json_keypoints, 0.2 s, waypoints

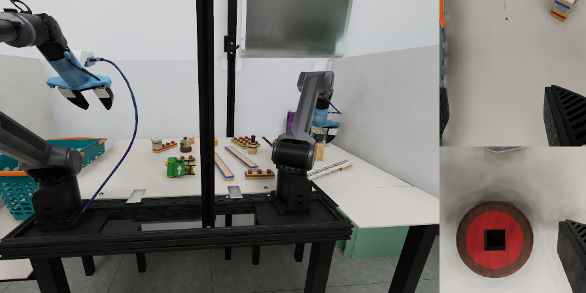R 465 -612 32, 36 -19 -91, -47 -88 0, 79. L 218 272 235, 66 -7 -75, -9 -100 1, 59. Camera -494 -54 318, 95 -8 -31, -9 -100 0
{"right": {"points": [422.2, -588.9, 141.4, 488.7, -568.5, 31.8, 441.6, -655.8, 31.9]}, "left": {"points": [138.8, 280.0, 324.3, 214.4, 232.2, 235.0, 221.9, 311.0, 234.2]}}

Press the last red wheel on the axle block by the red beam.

{"right": {"points": [423.2, -587.5, 129.4, 489.4, -566.3, 19.5, 442.9, -654.7, 19.8]}, "left": {"points": [139.0, 280.0, 324.2, 214.5, 231.6, 235.0, 222.1, 311.5, 234.2]}}
